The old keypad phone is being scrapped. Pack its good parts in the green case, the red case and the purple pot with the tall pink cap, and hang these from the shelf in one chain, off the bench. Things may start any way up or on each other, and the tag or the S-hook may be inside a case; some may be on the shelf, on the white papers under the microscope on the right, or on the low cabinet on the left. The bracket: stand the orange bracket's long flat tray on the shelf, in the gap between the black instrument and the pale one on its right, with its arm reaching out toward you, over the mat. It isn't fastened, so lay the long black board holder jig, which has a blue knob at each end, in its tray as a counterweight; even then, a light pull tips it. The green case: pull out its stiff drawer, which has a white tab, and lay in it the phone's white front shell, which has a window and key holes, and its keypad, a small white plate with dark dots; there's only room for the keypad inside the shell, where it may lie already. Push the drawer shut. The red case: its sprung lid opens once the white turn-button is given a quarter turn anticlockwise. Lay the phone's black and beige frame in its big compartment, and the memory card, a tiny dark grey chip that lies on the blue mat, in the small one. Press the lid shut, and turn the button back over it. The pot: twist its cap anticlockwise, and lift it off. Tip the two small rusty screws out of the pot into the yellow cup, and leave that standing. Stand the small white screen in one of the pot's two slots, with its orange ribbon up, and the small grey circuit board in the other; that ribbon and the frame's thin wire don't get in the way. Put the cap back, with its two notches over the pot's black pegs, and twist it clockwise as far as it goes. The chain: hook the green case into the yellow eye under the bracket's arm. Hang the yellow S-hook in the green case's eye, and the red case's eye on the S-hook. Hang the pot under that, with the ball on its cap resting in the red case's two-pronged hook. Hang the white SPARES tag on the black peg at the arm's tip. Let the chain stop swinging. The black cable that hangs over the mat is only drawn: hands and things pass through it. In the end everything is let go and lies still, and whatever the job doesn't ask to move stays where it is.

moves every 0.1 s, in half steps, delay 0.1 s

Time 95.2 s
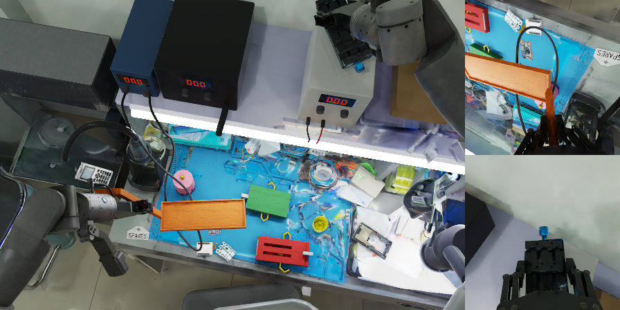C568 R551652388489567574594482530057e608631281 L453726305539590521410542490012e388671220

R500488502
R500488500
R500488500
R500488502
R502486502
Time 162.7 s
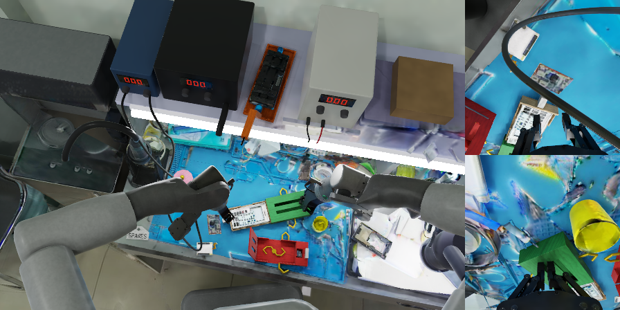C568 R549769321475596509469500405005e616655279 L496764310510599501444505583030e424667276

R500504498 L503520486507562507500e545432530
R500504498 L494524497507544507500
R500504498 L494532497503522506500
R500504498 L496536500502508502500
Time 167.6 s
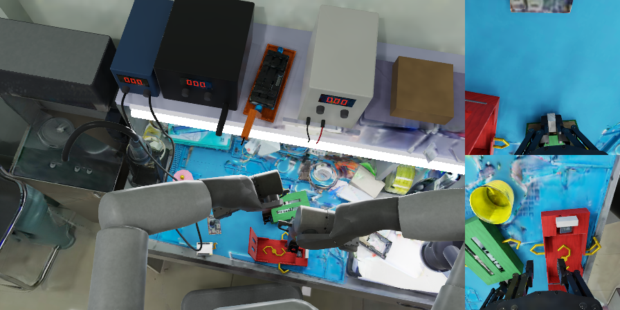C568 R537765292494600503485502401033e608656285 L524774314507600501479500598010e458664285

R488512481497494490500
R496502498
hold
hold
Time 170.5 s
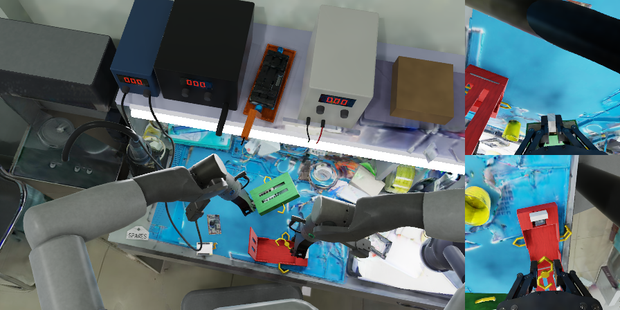C568 R541753289480597490476485404022e616644278 L514760316546589496466522591010e427661278

R543454556489542533490 L453450496491472441490
R550452582493550537490 L459446496491472441490
R527438600503540538490e551528425 L471438493490474439490
R499424602512526539490e532524451 L477434490492474438490
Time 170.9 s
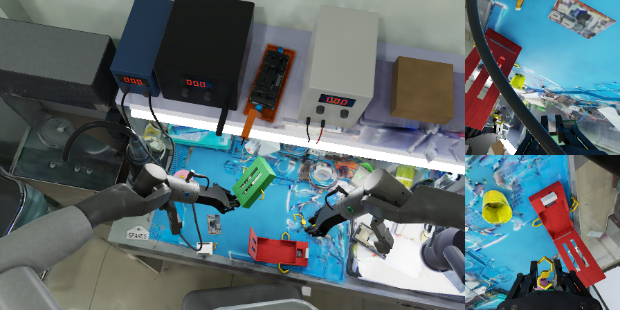C568 R548742301454589493455470416022e631644261 L506748316580560503464544582010e407667263

R466420587512512545490 L489428487491472441490
R448424573511502549490 L497424484487470443490
R442450547503500556490 L507430487484464453490
R442474525493502559490 L511444489480460462490
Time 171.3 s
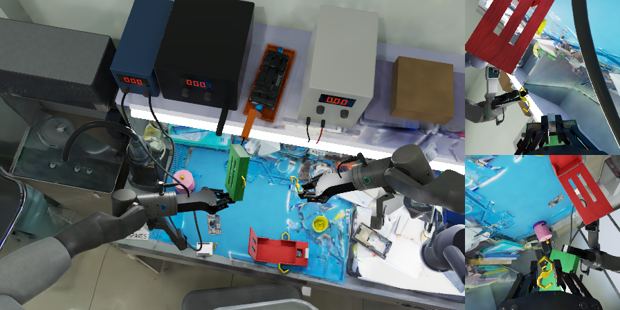C568 R540725318426567503462461416022e634648258 L504733315595523521469564570010e398673250

R456500506487504551490 L513452493481454468490e479526442
R466510499488506543490 L512464499480448474490e483528445
R484514495492504523490 L512466503480444474490
R498512496 L514466505482444476490
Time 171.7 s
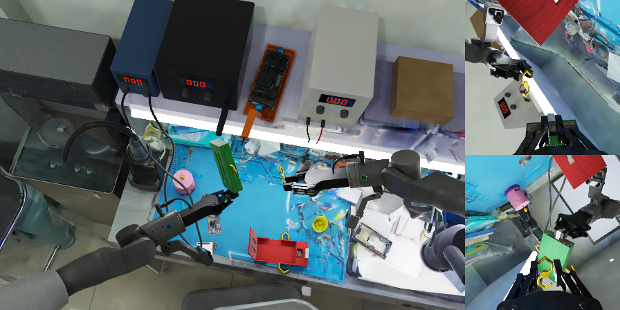C568 R531723320407537502476445420022e631653263 L505724316584508554463580547010e395678240

L519458510483450473490
L525446512487456467490
L536422523488462459490
L549404528487468451490
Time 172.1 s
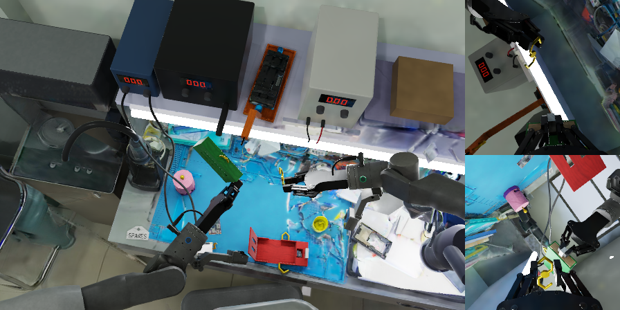C568 R531724320407537502476444421022e631654263 L507715321559501581467591523010e399687241

L557386529489480447490e565572528
L561386527491492447490e568570520
L540412522492494461490
L528438516496498474490
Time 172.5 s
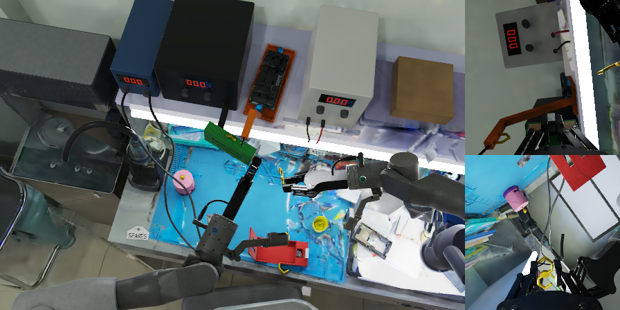C568 R531724320407536502476444421022e631654263 L517695327546490589498599512010e411699247

L515468507499500488490
L504486502
Le503508494
L502496500e503508494
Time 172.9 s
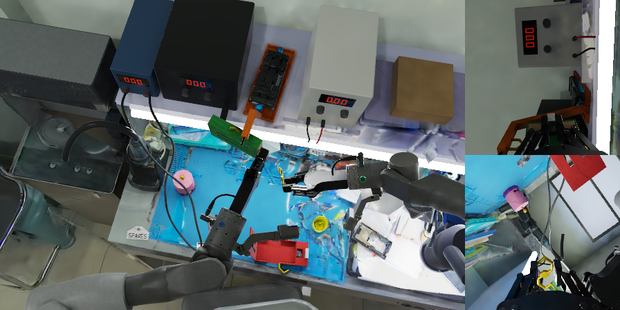C568 R531724320407536502476444421022e631654263 L520689328544488589506599510010e415702249

hold
hold
hold
hold
hold
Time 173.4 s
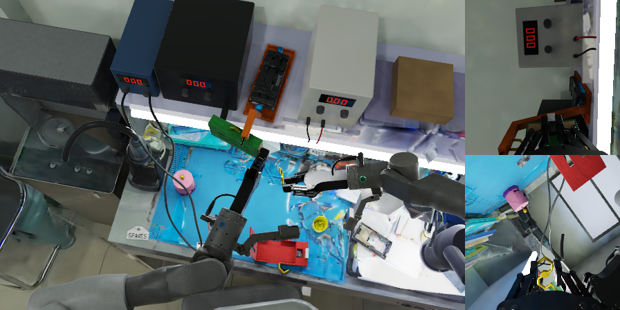C568 R531724320407536502476444421022e631654263 L520689328544488589506599511010e415703248

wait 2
L508500497500502500490
L517502492
L521502490
L521504488
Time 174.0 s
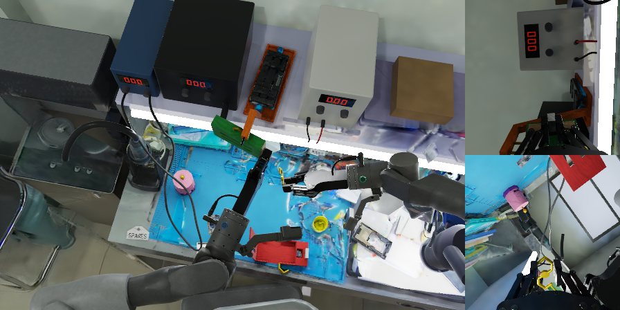C568 R531724320407536502476444421022e631654263 L522689327545488589506599511010e417704249

L517504490e515518493
L517506490e515522489
L510514495
L504514500
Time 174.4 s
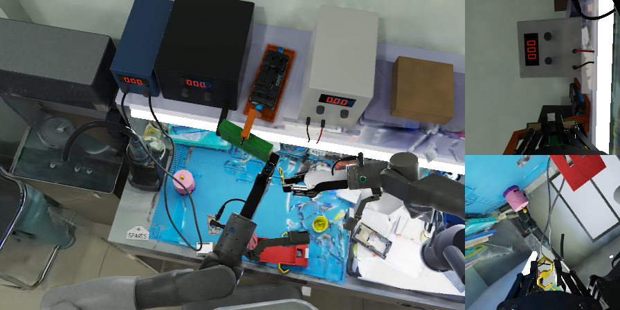C568 R531724320407536502476444421022e631654263 L526690325545488588506599511010e420706248

L500510502
L500504500
hold
hold
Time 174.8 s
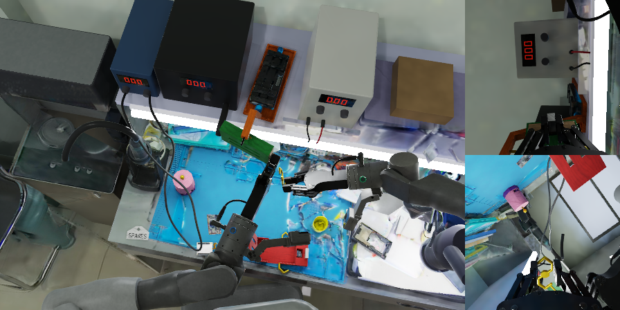C568 R531724320407536502476444421022e631654263 L526691325545488589506599511010e420707248

L500500500498502500522
L500500500498502500522
L500500500500500502518
hold
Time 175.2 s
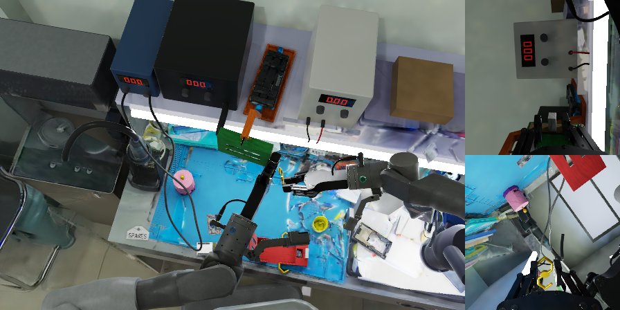C568 R531724320407536502476444421022e631654263 L526691325545488588506599510029e420707248

hold
hold
hold
L498504482
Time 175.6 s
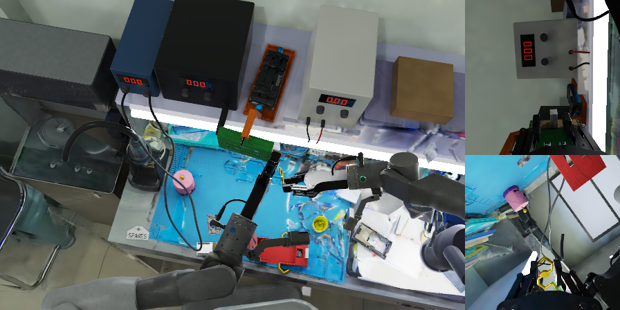C568 R531724320407536502476444421022e631654263 L526691325545488588505599510031e419707247

L497508466498502498500
L476538452490514499500
L453560448482524500500
L425580451474528500500e391442389
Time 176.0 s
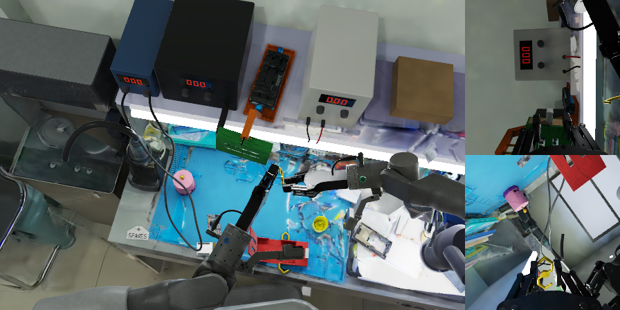C568 R531724320407536502476444421022e631654263 L524696318552492585507600505031e413704241

L415582452472532499500e396416391
L401588477466530501518
L396586500460530502518
L400576521458526502512
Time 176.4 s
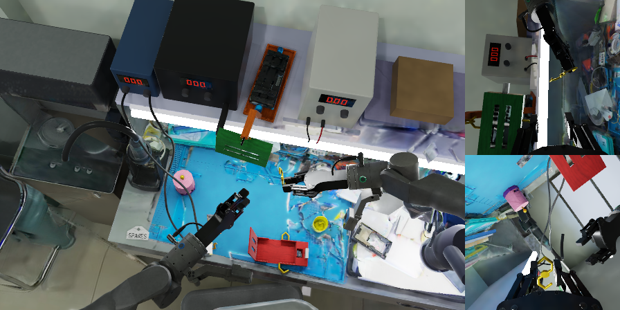C568 R531724320407536502476444421022e631654263 L508713309572510569507597479042e395689224

L408570531458522502500
L428556521464518499500
L437550510470514499500
L425562497462514499500
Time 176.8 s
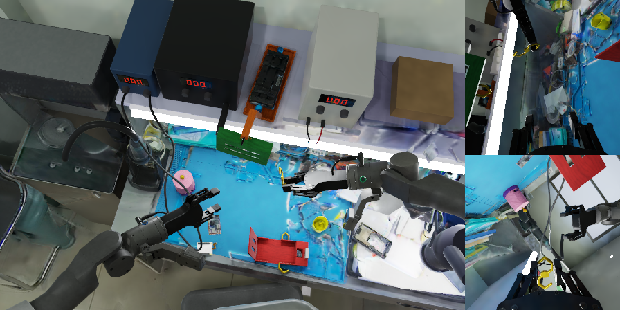C568 R531724320407536502476444421022e631654263 L493727311583527549502586450049e390678221

L407578492452516502500
R487496513514506499490 L390576500450510507500
R474492526526512500490 L384568509453504508500e507514515
R465486535536516501490 L384564501455500512500e507514511
